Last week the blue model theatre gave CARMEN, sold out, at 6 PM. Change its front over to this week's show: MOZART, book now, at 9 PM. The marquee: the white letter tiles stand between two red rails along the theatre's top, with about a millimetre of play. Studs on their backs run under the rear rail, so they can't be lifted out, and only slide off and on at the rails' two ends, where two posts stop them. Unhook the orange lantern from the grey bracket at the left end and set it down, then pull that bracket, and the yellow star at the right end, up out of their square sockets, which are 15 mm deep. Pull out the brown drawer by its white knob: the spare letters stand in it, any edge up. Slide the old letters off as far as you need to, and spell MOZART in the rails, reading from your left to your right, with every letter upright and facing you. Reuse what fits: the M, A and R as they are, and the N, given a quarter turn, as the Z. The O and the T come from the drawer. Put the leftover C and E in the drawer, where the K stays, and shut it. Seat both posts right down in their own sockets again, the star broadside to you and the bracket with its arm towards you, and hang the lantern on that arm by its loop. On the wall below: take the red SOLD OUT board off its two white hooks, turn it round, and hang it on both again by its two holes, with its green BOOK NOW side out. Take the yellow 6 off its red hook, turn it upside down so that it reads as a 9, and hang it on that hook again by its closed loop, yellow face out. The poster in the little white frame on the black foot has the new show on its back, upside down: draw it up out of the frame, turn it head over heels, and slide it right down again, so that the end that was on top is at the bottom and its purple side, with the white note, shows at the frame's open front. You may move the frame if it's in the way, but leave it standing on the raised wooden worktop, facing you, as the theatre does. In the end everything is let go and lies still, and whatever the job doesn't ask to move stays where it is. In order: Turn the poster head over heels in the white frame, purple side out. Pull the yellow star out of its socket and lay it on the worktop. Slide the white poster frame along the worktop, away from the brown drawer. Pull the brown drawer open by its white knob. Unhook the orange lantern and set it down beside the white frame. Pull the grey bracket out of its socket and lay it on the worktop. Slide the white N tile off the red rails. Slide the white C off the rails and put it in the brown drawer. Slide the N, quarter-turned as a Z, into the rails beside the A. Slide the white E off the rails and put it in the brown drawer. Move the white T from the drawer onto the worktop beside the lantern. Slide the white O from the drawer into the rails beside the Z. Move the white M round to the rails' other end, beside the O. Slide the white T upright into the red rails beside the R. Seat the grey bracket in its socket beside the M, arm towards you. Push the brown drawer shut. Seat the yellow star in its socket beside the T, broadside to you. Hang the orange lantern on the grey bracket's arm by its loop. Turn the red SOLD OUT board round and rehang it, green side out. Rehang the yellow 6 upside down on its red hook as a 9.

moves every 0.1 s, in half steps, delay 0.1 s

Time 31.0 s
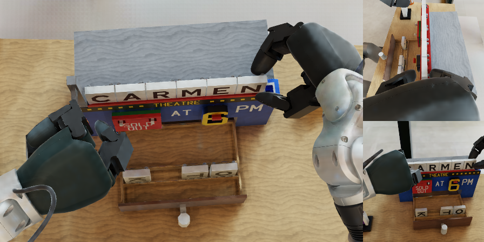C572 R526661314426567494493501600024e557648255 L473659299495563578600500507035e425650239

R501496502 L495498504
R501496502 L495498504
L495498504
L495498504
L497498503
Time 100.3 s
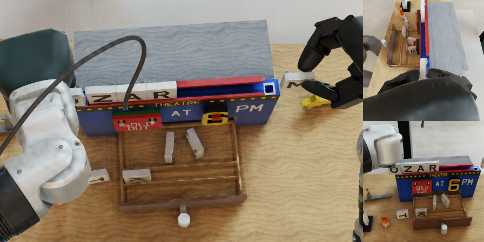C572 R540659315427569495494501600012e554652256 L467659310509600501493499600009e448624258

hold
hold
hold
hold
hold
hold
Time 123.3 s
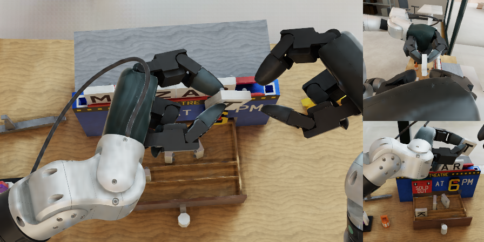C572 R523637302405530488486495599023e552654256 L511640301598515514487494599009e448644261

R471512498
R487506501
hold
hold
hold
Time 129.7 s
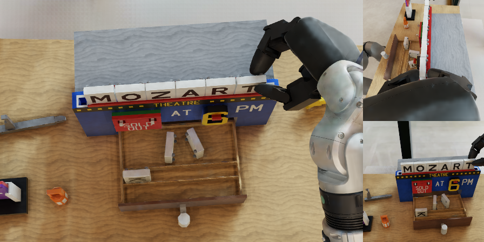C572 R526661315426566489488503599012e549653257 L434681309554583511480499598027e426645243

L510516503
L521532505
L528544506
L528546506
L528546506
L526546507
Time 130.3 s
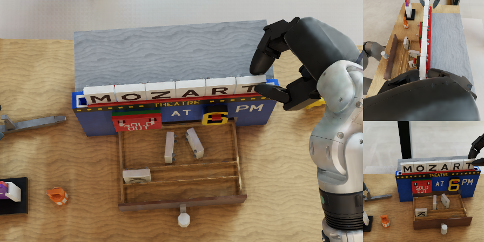C572 R526661315426567489488503599012e549653257 L438689310554583511481499598027e428649245

L517528504
L507512502
hold
hold
hold
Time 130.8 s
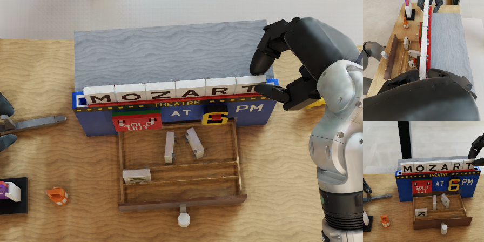C572 R526661315426567489488503599012e549653257 L441694311554583512480499598027e430652246

L500500500498500501472
L500500500498500501472
L500500500498500501481
L503498501
L503498501
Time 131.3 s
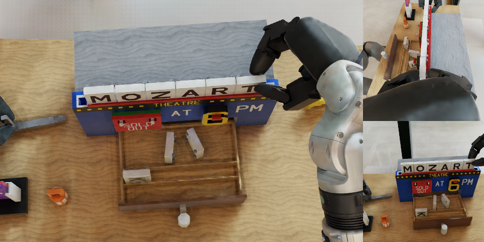C572 R526661315426567489488503599012e549653257 L441694311554584511480500598004e430651246

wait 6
R500498500500500500531 L502474499501502502500
R500498500500500500531 L502450499
R522480502501500497524 L504430500514518518500
R546466504499500496515 L510428498525534531500
R544466498508502482510 L516416496541554555500
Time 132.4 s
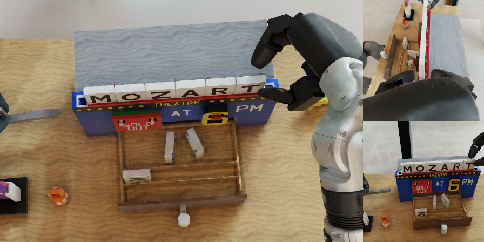C572 R528658316427568491488501599029e549652257 L441685311549586512485494599004e428647245

R528482489514504471508 L526404496551566566500
R509494479529504448506 L532408494551566566500
R505498474539504434506 L537420490546560559500
R498502467545494427505 L537428490543554556500
R494504464547488426505 L537430490544550554500
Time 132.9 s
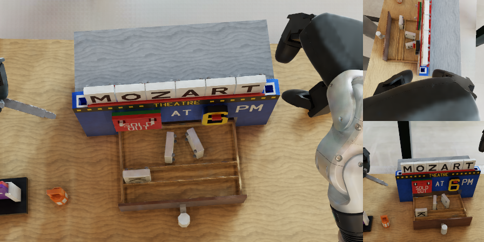C572 R533653313452587507488486598033e555652255 L445665311516594530536466587004e424638240

R489510459547478428500 L541434489544550554500
R483514457547470428500 L540436487544548554500
R475522452547460428500 L544442487542548554500
R470528445547452428500 L546448486542548554500
R461538438548442430500 L549456488542548554500
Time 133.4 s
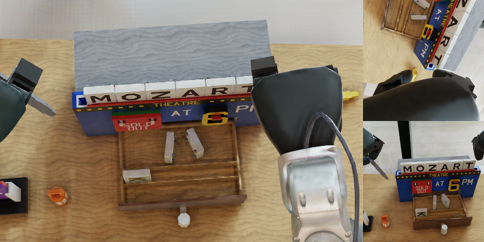C572 R530655305494594533459468585034e561657249 L453652309498583555574464557004e423634237

R453542433546434431500 L549462488543548556500
R449548434539430440500 L551472489541546555500
R448550437533430447500 L551480489540544553500
R448560437523428455500 L548496492531534542500
R445566435518426459500 L544504496523526532500
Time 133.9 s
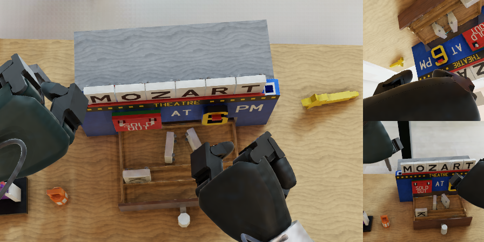C572 R520664292511575565412477542034e570659237 L464643306493559581598488517004e424631237

R442576434510424466500 L539514500509512513500
R442580432504422471500 L533516502e507522519
R447586439492426479500 L520512501e503520514
R453590445485430484500 L509498501
R470586473484456491500 L503490501
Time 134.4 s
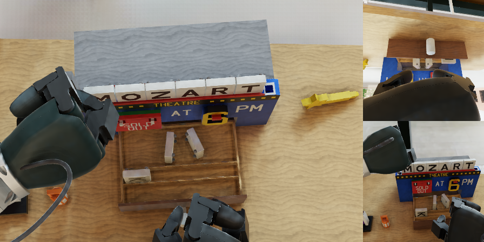C572 R507677278486567572401498483034e572658234 L472647306494551586600501506004e425634241

R489582494487478494500 L502496499
R504564511493498498500
R513550516496508500500
R511530517498510501500
R508518514498508501500
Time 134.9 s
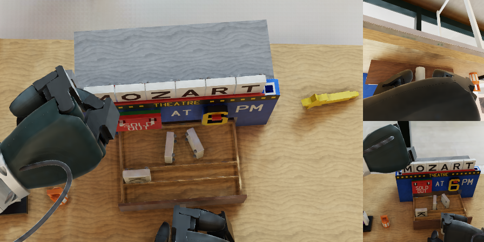C572 R502691276474572565407499463034e568662236 L472646306494550587600500506004e425634241

R506510521498504501500
R504508533501504502500
R502506551503504503500
R503506563506506504500
R505506573508506503500
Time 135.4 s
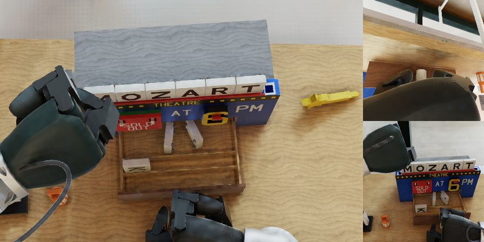C572 R501692283473569567407500463034e565664239 L472645306495550587600500506004e425634241

R506504577508506505500
R507504573508506505500
R508504565506508504500e471494530
R509504557506508504500e476490526
R510506548503508503500
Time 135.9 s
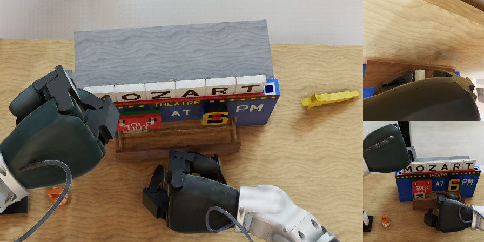C572 R500692297471563572407501462034e559664246 L472645306495550587600500506004e425634241

R510508541502508506500
R510508537500508504500
R510506531500508504500
R512504525499508503500
R511502517499506503500
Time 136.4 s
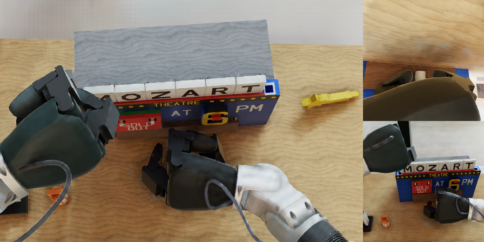C572 R500693304471561574407501462034e554663250 L472645306495550587600500506004e425634241

R511502513499506503500
R510502509499508503500
R509502507497508503500
R509500507497508503500
R509500507497508503500
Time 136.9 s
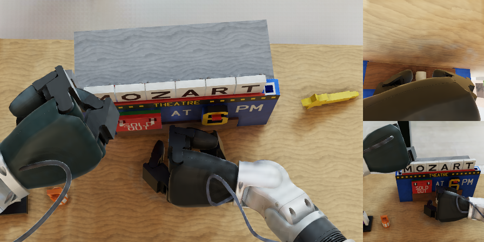C572 R500693305470560574408501462034e553663250 L472645306495550587600500506004e425634241

R509500507499508503500
R509502507500506500500
R508502505
R508502505
R507500506
R508502505 L503500501497502499500
R508502505 L503504501
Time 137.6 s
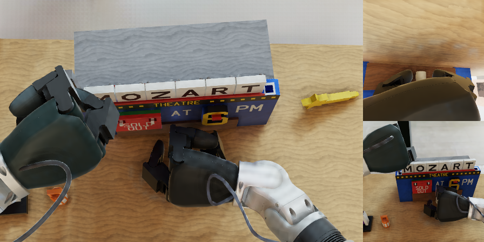C572 R500693305470561574407499463034e553663250 L472645306495550586600500506004e425634241

R508502505 L501508502
R508502505 L500508500
R508502505 L500512500
R508502505 L501514502
R508502505 L503518501
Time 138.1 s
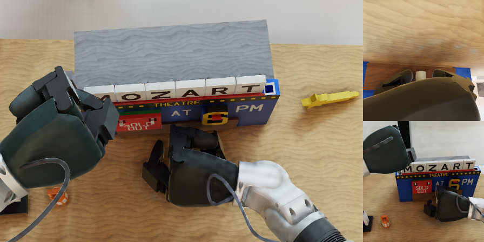C572 R500693305470561574407499463034e553663250 L472647306496551586600499506004e425635241

R508502505 L503516501
R508502505 L502516499
R508502505 L502516499
R508502505 L502514499
R508502505 L502516499
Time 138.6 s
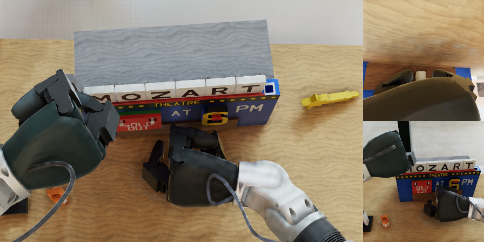C572 R500693305470561574407499463034e553663250 L472649306496551586600498506004e425636241

R508502505 L502518499
R508502505 L502516499
R508502505 L502512499
R508502505 L504512499
R508502505 L504512499
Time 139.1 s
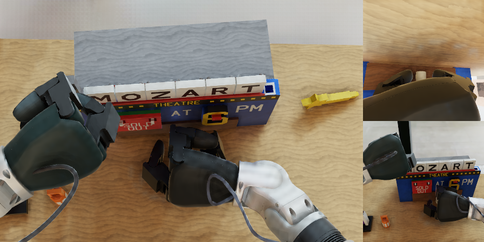C572 R500693305470561574407499463034e553663250 L472651306496550586600498506004e425637241

R508502505 L504512499
R508502505 L501512497
R508502505 L501512497
R508502505 L501510497
R508502505 L499510498
R503500503 L500506500497500503540
R500500500 L500500500497500503540
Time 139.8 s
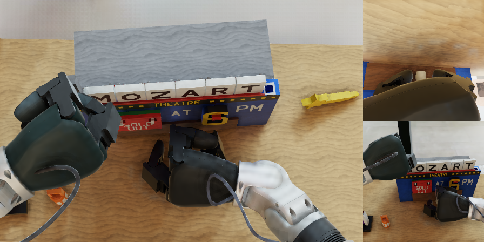C572 R500693305470561574407499463034e554663250 L472651306496550587600498506005e425637241

R506486483 L501484476497500503535
R514470465 L504458454502500499524
R531456447491508505500 L507456424505500496517
R538452436483514511500 L512462410506502493511
R577462455464538523500 L498528413502502493508
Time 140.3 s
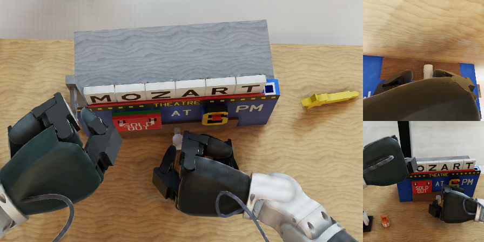C572 R506688300477562575404500471034e561660246 L471648298493552585600502507035e423634236

R606470474450558532500 L488590423495500493507
R617482498445570534500 L477636434490500497506
R612484508448568533500 L472640440491500499505
R602490519452566531500 L471628441491498499505
R600496526453566529500 L470618439492498501505
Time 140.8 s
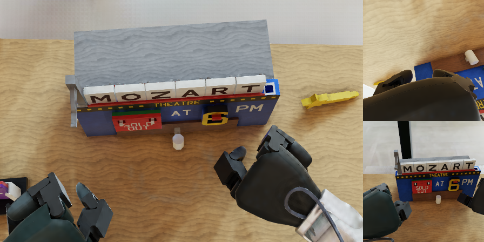C572 R530684298494583556404479519034e573654235 L466672281493560579600500509038e419637226

R590498534454566526500 L478570455496498501505
R589500541454568524500 L488532470
R574494548456568524500 L497504486
R564494555456570525500 L500502489
R549492560456570524500 L500500494
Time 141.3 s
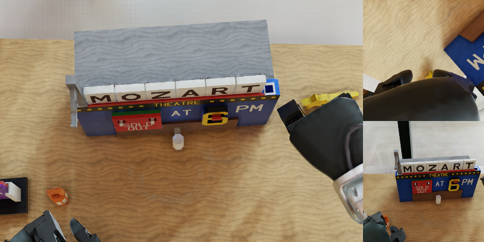C572 R547683306498596527431480570034e572651238 L463685274491563578599500511038e419642225

R542490563457572521500 L500500496
R526490556462562517500 L500500496
R521494548466554513500 L500500496
R515500528477536507500 L500500496
R513502516485524501500
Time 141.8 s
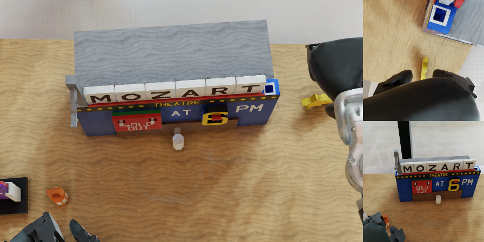C572 R550680319489599502470495595034e561650252 L462685274491562578599501511038e419642225

R513502506495510498500
R506498504
R505498502
R503498501
R503498501
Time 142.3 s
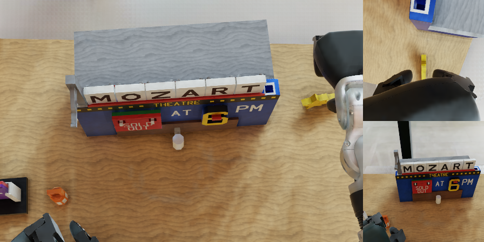C572 R552680321488599498478500598034e557649254 L463685273492562578599500511038e419642225

R503496501
R503498501
hold
hold
hold
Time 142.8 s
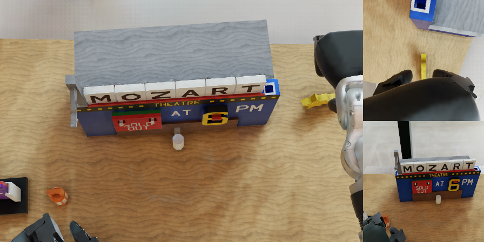C572 R552680321489599498478499597034e557649254 L463685273492563578599500511038e419642225

hold
R498518501500502500496 L496502506501506497500
R496538501 L491504510501512497500
R497554499 L488516524500510500500
R499560498 L490524536
R499558498 L494530545
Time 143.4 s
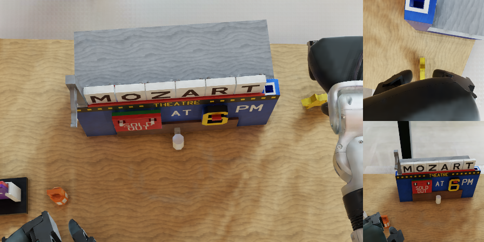C572 R551685321488599499477499597034e556651255 L462686274497562579600499504038e419642225

R497558499 L491532549
R501540497 L491530549
R503522497 L491528549
R505508496 L492516535
R500508496 L491506521
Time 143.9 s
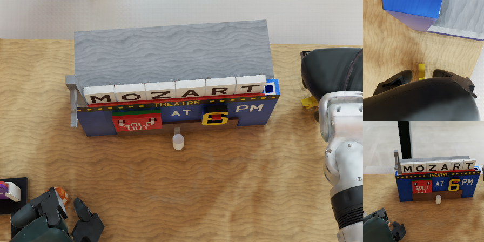C572 R550693321488599499478498598034e553654255 L462693283498562578600499503038e421649231

R500508496 L494496511
R503508497 L499494509
R501506497 L499494509
L499494509
L498496507
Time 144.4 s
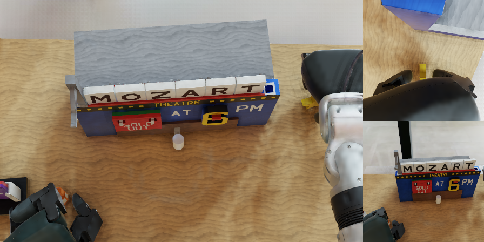C572 R551694321489599499478499598034e553655255 L461694285497562578600500504038e421650231

L500498504
hold
hold
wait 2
R500500500500500500467 L500498500500500500471
R500500500500500500467 L500498500500500500471
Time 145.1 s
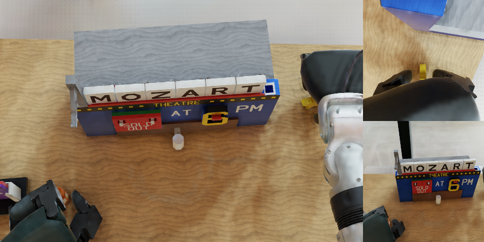C572 R550694321489599498478499598029e553655255 L461694285497562578600500504037e421650232

R500500500500500500477 L500500500500500500478
R500500500500500500495 L500500500500500500490
R500500500500500500495
R500500500500500500495
R499474498 L500474500
R499450498501502502495 L500450500500500500506
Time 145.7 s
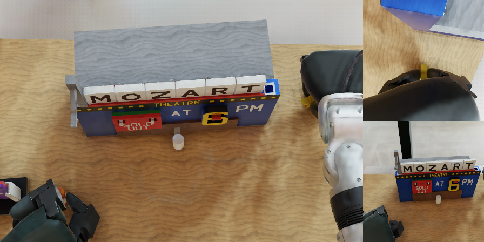C572 R550694321489599498478499598009e554654255 L461693286497562578600500504019e421649231

R492416497498506529495 L527382498
R481394496496510555495 L555332494499500496500
R469364493493514588495 L576332490500502494500
R458344486493512604495 L585368487495504493500
R453346484495510605495 L558428501493500498500
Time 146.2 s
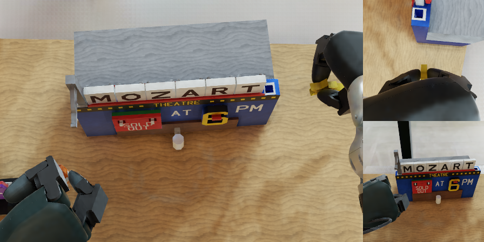C572 R549675319458591496486498599009e558649254 L469664287496559581600499505019e420635229

R455356483494506597495 L530460516494496502500
R457378482494502590495 L503494531494494502500
R459390484493500588495 L491502542
R463420487490500585495 L489506532
R459438488489498583495 L492502518
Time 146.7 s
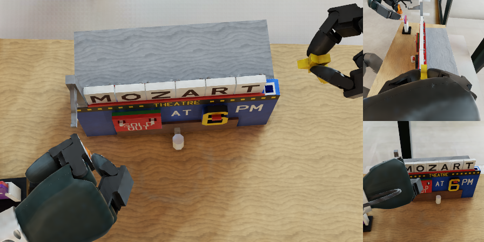C572 R540650316411544496494497600009e560644254 L474657290496562578600499506018e422635234

R462470491491496566495 L496500506
R469492493493496548495 L500500504
R469502497499498524495 L500500504
R466506496501498508495 L497500503
R475500497 L497498503
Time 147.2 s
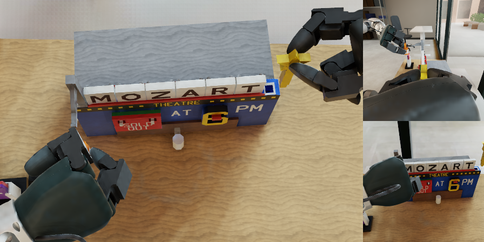C572 R533647315401509494494502600009e558648254 L474658292495562578600499506018e422635234

R486494497
R495492498
R495492498
R495492498
R495494498
R497494497
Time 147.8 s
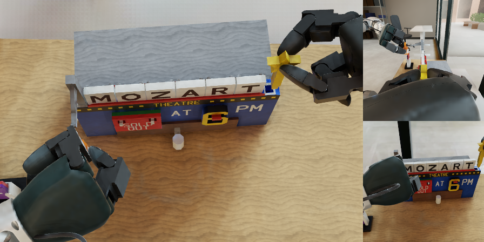C572 R531648315401509494494502600009e558649254 L474658292495562578600499507018e422635234

R497496499
hold
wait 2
L498500505
L495498508
L496498512
